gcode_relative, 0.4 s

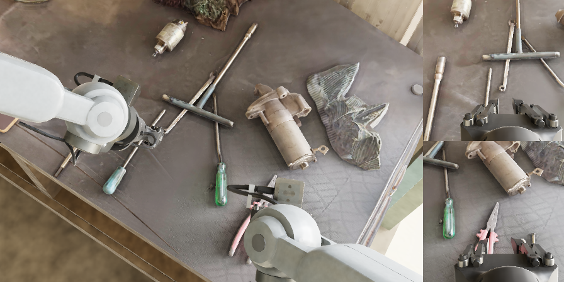R 482 -105 59, 43 14 -89, 34 -94 1, 42. L 522 186 59, 46 1 -89, 2 -100 0, 26. Camera 143 -148 956, 41 22 -88, 47 -88 0

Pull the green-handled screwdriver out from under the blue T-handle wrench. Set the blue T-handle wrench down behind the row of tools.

T1 G91 G1 X1.9 Y33.0 Z-0.9 A0.1 B0.7 C1.7 S42.2
T2 G91 G1 X44.7 Y-10.9 Z-0.7 A0.3 B-0.8 C-0.9 S26.3
